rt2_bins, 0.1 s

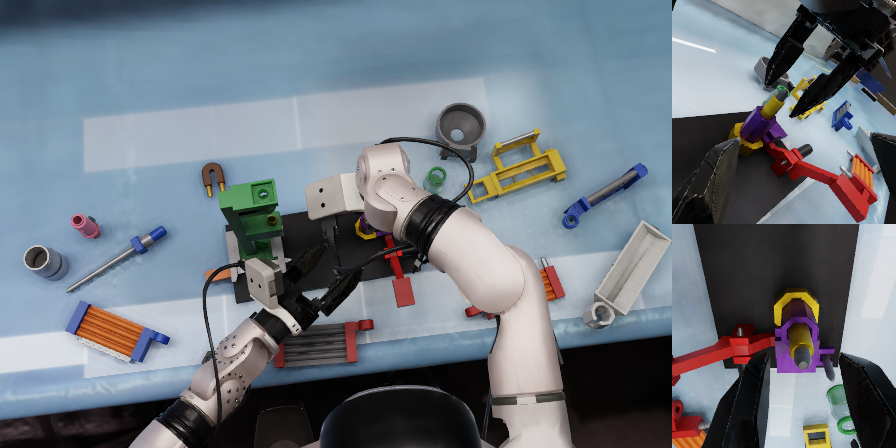R 345 -41 87, 1 1 -100, 100 6 1, 38. L 278 16 97, 64 -77 -8, -55 -52 65, 79. Camera 86 37 952, 28 -3 -96, -10 -100 0

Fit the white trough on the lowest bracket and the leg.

0 125 120 128 131 122 117 137 128 128 128 128 128 128 11
